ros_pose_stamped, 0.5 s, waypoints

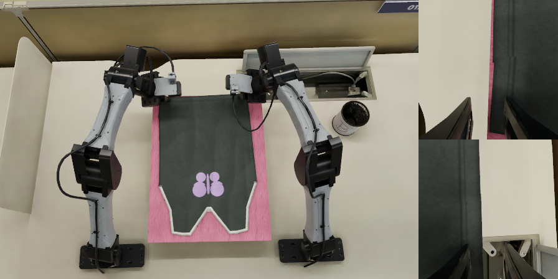R 500 -110 129, 23 49 -84, 96 1 26, 31. L 497 134 128, 20 -48 -85, -98 -4 -21, 31. Camera 9 8 1126, 31 -1 -95, -3 -100 0
right_pose: {position: {x: 0.4995, y: -0.1095, z: 0.1288}, orientation: {x: -0.650, y: -0.706, z: -0.267, w: 0.087}}
right_gripper: {position: 0.0308}
left_pose: {position: {x: 0.4966, y: 0.1343, z: 0.1284}, orientation: {x: 0.676, y: -0.686, z: 0.251, w: 0.100}}
left_gripper: {position: 0.0308}

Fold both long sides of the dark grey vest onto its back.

right_pose: {position: {x: 0.4994, y: -0.1083, z: 0.1274}, orientation: {x: -0.649, y: -0.707, z: -0.267, w: 0.087}}
right_gripper: {position: 0.0000}
left_pose: {position: {x: 0.4966, y: 0.1343, z: 0.1281}, orientation: {x: 0.675, y: -0.686, z: 0.252, w: 0.099}}
left_gripper: {position: 0.0000}
